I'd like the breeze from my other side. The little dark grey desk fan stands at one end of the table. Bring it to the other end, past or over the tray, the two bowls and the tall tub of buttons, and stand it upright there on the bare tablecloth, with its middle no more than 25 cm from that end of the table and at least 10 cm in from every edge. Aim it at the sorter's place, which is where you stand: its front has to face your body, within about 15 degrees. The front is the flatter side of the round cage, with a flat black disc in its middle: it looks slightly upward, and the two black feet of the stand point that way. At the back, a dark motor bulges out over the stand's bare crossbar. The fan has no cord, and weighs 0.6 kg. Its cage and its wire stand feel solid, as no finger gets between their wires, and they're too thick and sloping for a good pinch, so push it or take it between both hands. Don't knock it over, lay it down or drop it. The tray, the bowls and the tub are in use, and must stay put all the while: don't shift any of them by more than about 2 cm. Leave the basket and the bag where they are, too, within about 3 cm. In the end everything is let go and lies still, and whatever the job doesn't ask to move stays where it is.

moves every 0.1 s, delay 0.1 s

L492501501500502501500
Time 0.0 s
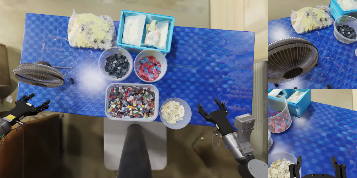C589 R581644235480562576597501525070e575554124 L397639241526581553591498459071e420563140

L484503501499505502500
L465502503498513505500
L451500505497520508500
L440493509495528513500
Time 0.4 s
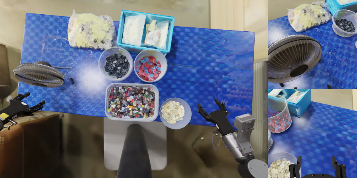C589 R581644235480562576597501525070e575554124 L386640242530584546582502443071e410560148

L440488512493535516500e431463548
L448485526493537517500e439460561
L458485533493538517500
L477490545494534514500
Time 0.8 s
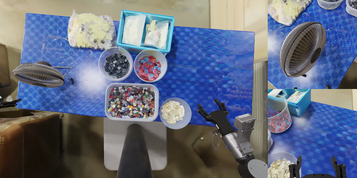C589 R581644235480562576597501525070e575554124 L367636250528594521539509408071e390549170

L491493554496530513500
L501496547498520508500e504491558
L504498534500510503500e505490541
L500500514499505502500
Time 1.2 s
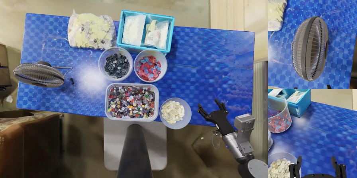C589 R581644235480562576597501525070e575554124 L365635266520598510508508401071e389545192

L501499505
hold
hold
hold
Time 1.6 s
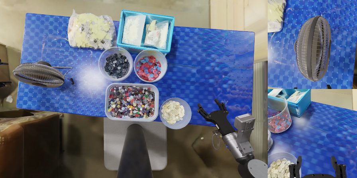C589 R581644235480562576597501525070e575554124 L366635268520598509507508401071e390545196

R492499501500499500500 L501507499500500500489
R483498502500498500500 L503513499500500500489
R464495504500494500500 L507521499500500500493
R451493505499491500500 L509526499
R438491507500488500500 L511524498
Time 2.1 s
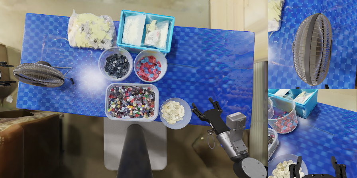C589 R566642237473563573594501535070e575555124 L368644267519598509507508401061e392547197

R432489509500485499500 L511519499
R428488511500482499500 L514511501499501499500
R429488513500481500500 L517506503499501498500
R429490513500480500500 L522503506499502497500
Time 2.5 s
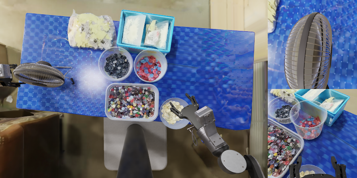C589 R541639240458565564584500554070e575558129 L372648267520598508506507400061e395548199

R429490515501479499500 L526503506498502496500e503500505
R429491516501478499500 L529503507498502495500e503500506
R429492517500478499500 L529503507498503496500
R430496518500478499500 L531503507497502496500
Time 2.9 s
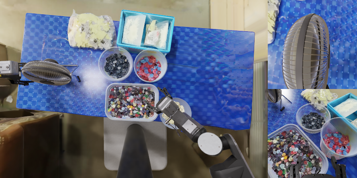C589 R512638245442567547563500578070e575567143 L382649269526597504504503400061e397549201

R430497520501479500500 L533503507497503495500
R431501521501480499500 L534502507498503495500
R431504522500480499500 L532502506498502495500
R431506523500482499500 L529503497498499495500
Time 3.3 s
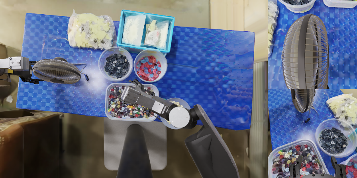C589 R484639252432568527537501593070e568574166 L394650270531595499501498400061e399551202

R432508525501484499500 L525503489498495496500
R438508522501487500500 L521504479497492496500e487503469
R445509520500489500500 L519505473497490495500e484500467
R462507514500493499500e474490542 L513506475497493498500
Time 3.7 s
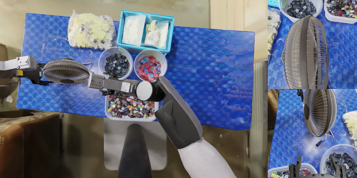C589 R460644260428568513518500598070e555575187 L404650265538592501513496401061e397553195

R474504511501496499500e485490531 L511505479497495498500
R490504506 L508502490
R496500502 L502502495
hold
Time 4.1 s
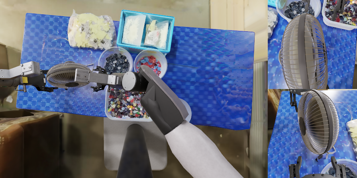C589 R454645263428569511515500599070e549573197 L406652260540592501517493402061e395553189

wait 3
R496504504
R493509508501499500500
R488513510503498500500
R486515511504498499500
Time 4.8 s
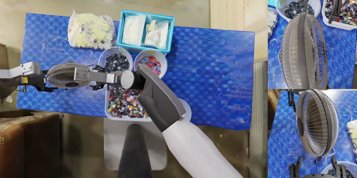C589 R450649266428568512514496599070e544570201 L406652260540592500517493402061e395553189

R486512507504498499500e484488520
R487508505503498499500e488489517
R494506494499499499500
R496501484493502501500
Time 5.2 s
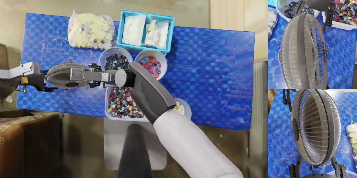C589 R446652267429569513512494599070e541568205 L406652260540592500517493402061e395553189

R499501480492502501500
R501502482493502501500
R501502490496501501500
R501502495e505500503
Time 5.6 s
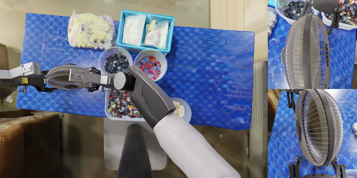C589 R446652262428569509515503599071e541569203 L406652260540592500517493402061e395553189

R500501496e505499504
R501501497
R500501498
hold
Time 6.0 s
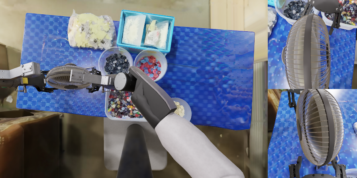C589 R446652261428569509515503599071e543569204 L406652260540592500517492402061e395553189

hold
hold
hold
hold
hold
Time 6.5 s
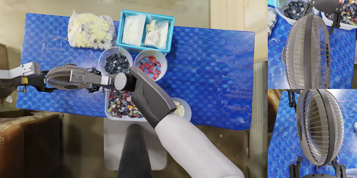C589 R446652261428569509515504599071e542569204 L406652260540592500517493402061e395553189

R499500502501499500489
R498500504502498500489 L501499501499500499500
R497499505503498500492 L501499501498500499500
R496498506503497500500 L501499501497500499500
R493496503 L504499501e497494507
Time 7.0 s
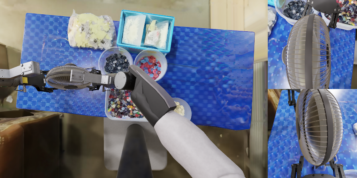C589 R446653263428569509512501599060e541568206 L406652260540591498517490402061e395553190

R490494501 L506499502e495493505
R487492497e499497506 L507499501
R485491496e500497506 L510499502
R488486498 L512494503
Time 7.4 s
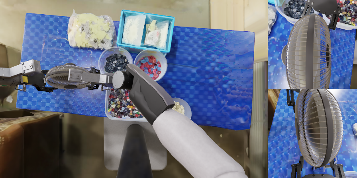C589 R445653263429570509513500599061e541567207 L406652260539592497519489402061e393550191

R488480498 L512488503501501497500
R484470497501498504500 L508479501501501497500e487486495
R481463496500498504500 L504474499e483481493
R480464496501498504500 L503476499500500498500
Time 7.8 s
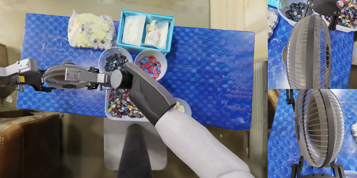C589 R444647263430571509513500599061e544567208 L405645260539592498519490402061e390547189

R482469497501498504500e507497507 L504480500
R485479496501498504500e504497507 L507489500
R487484499502497504500 L509495502500501497500
R488487498501498504500 L510497501500501497500
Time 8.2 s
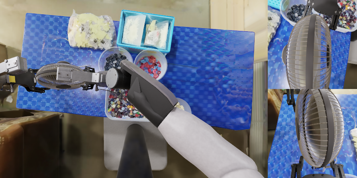C589 R443643263430571509512500599061e547567209 L404641259539592499520490402061e387544188

R488488498500498503500 L510497501500501497500
R488488498500499503500 L510497501500501497500
R488488498501499503500 L510498501
R488488497501499504500 L510498501
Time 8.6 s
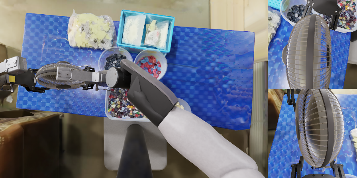C589 R443643263430571508512500599061e547567209 L404641260539592499520490402061e387544188

R488488497501499504500 L510498501
R488488498501499504500 L510498501
R488488498501498504500 L510498501
R488488498501498504500 L510498501
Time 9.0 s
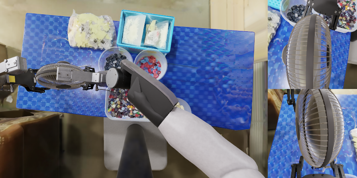C589 R443643263430571508512500599061e547567209 L404641260539592499520490402061e387544188

R488488498500499503500 L510498501
R488488498500499503500 L510498501
R489481497501499503500 L509491500
R489474496501499504500 L508484498
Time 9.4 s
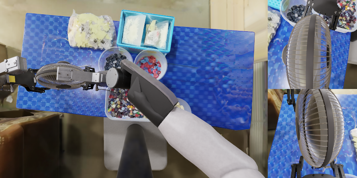C589 R443642263430571508512500599061e549567209 L404640259539592499520490402061e386542186

R496461494501498504500 L514471496
R504452492500498503500 L521461494
R520448493 L536457495501501497500e484471489
R534449492500499502500 L549458495501502496500e486473492
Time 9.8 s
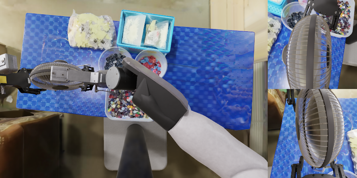C589 R449628262430571508512500599061e559567208 L410626258540592500521490403062e382536183

R545457492500499500500 L560464494500503496500
R550463494500498500500 L564469496500502495500
R554471495500498500500 L568475496501502494500
R555475496500499499500 L569478497501502494500
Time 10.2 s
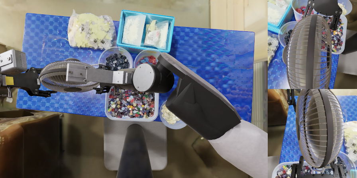C589 R471615259432573507511501599061e579564205 L432615256543590500520490403062e380532182

R557480496499499497500 L571482497501502493500
R558482497500499497500 L572483499501502493500
R559484497500499497500 L573485499501503493500
R560486498500499496500 L573486500502503493500
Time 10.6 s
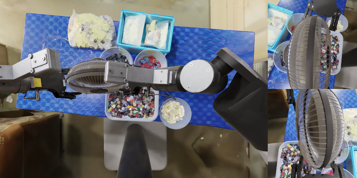C589 R497610258437578506511502599061e597556200 L458610255548588500520490402062e384540185

R559487499499499496500 L572487500502502493500
R559488499499499496500 L572488500501502493500
R559490500499499496500 L572489501501502492500
R559491500499498496500 L572489502501503492500
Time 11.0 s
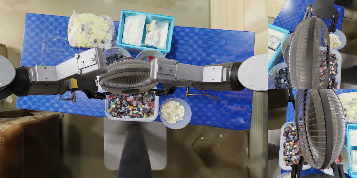C589 R523607258444583504511503599061e611545194 L484607255554584502519490402062e395551192

R559493501499498496500 L572491502501503493500
R560494502499499496500 L572492503501502493500
R559497502499499496500 L572494503501502493500
R559499502499499496500 L571496504501502494500
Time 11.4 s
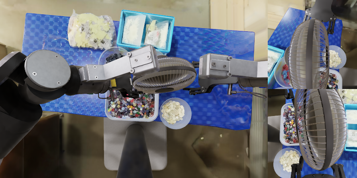C589 R550606259450587502510503599061e619533188 L511606256560580503518490402062e411561199

R558503502498499497500 L570501504501502494500
R557507503498500497500 L570504504501502494500
R554516502499500497500 L567513504500502495500
R551524502499499497500 L565519503500502495500
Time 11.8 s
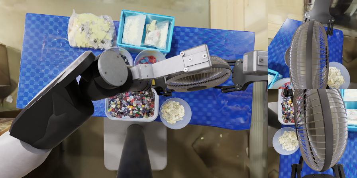C589 R579611260457590501511504599061e622528186 L540612258565576503516490402062e432567204

R540538499 L554533500500502496500
R529548499498499500500 L544544500501501497500
R515556498498499500500 L530554498
R505559498 L522557498499501498500
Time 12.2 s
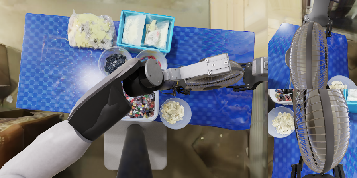C589 R593628260461592499510505599061e619533188 L554628258567574504515491402062e446569204

R496552499 L514551498
R492545499 L510542498
R490531501 L508527500
R489520501 L507516500
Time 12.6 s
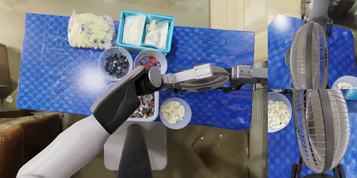C589 R595647259461592498510506599061e613543193 L556648257567574502516489402062e454569204

R489511502 L508506502
R489508502 L508502501
R490506502 L508500502e502496508
R490505502e498499505 L508499502e501495509
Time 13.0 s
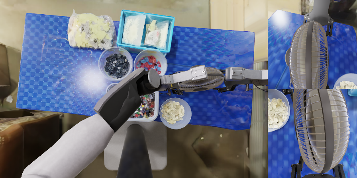C589 R595652259461592498511506599061e610545195 L556652257567574503516489402062e457568205

R488502502e500498504 L506496502
R488498502 L505495501
R488497502 L505495501
R488498502 L505495501
